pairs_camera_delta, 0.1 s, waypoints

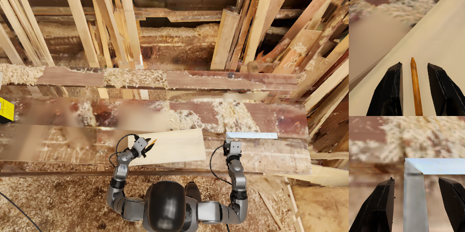R 287 136 1070, 6 -63 78, 100 2 -6, 46. L -118 133 1063, 66 -39 65, 66 71 -25, 26. Camera 1100, 1 -33 -94

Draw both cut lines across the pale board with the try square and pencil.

R: position x=+0 y=+2 z=+5 rotation rx=+0.0 ry=+0.0 rz=-0.8 grip=-1 | L: position x=+0 y=+3 z=+4 rotation rx=+0.1 ry=-0.3 rz=-0.2 grip=+2
